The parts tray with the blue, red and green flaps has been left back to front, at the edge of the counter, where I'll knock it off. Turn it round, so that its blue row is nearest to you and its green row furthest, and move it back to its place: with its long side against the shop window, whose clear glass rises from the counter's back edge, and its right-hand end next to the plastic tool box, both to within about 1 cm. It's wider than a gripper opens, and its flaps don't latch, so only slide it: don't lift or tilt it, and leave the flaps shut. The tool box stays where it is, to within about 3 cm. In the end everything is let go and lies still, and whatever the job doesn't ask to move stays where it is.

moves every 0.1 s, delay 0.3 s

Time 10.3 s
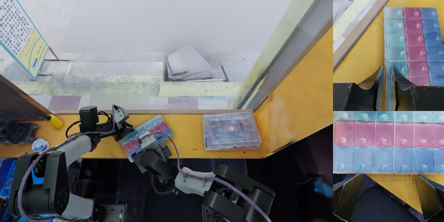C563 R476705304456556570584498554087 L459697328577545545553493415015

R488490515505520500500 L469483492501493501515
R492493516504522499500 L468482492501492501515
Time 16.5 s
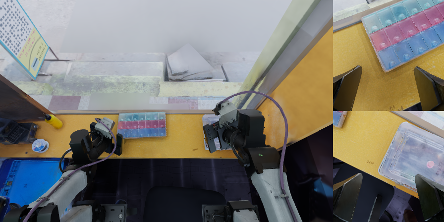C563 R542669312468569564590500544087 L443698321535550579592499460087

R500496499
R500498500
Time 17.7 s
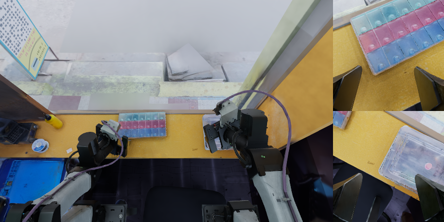C563 R542667312466568565589500546087 L448701320537549579591499458087

L520491517505495499500
L526489516505495499500
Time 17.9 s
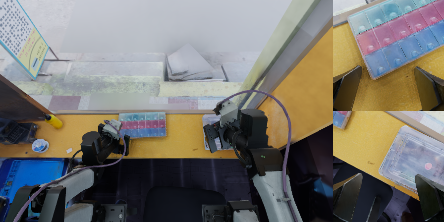C563 R542667312466568565589500546087 L449705322535550579592499460087

L529488515504496498500
L532488514504496498500
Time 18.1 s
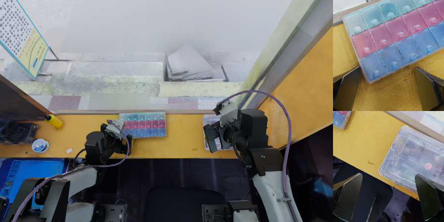C563 R542667312466568565589500546087 L452706322534550579592500460087

L533488513504495498500
L535490512503495498500
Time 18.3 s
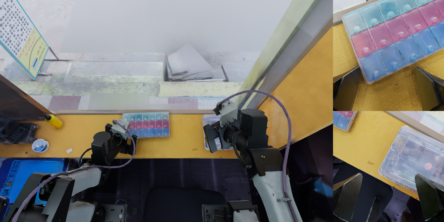C563 R542667312466568565589500546087 L456706322534551579592500460087

L536491511502495498500
L537491511502496498500
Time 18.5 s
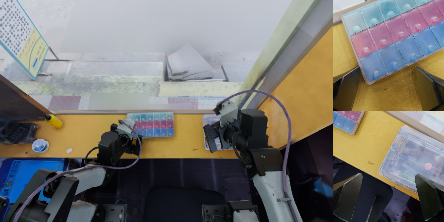C563 R542667312466568565589500546087 L461706322534551579592501460087

L537492510502496498500
L536494509501496499500
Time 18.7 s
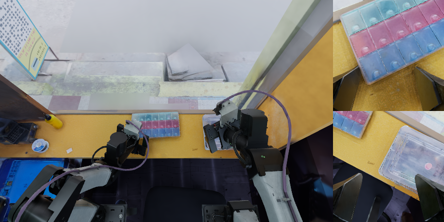C563 R542667312466568565589500546087 L469706322534552578591501459087

L535495508501496499500
L533495507501496499500
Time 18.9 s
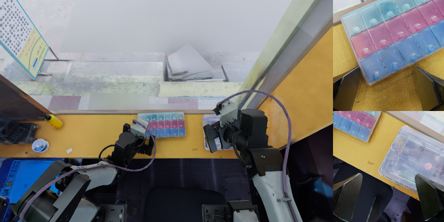C563 R542667312466568565589500546087 L476706322535551579591501459087

L528496506500497500500
L519496507500497500500
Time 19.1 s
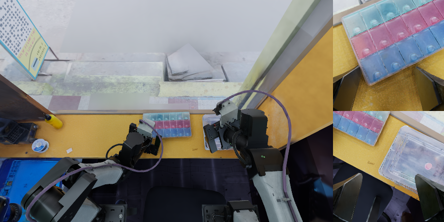C563 R542667312466568565589500546087 L480706322535551579591501459087

L516496507
L515497506
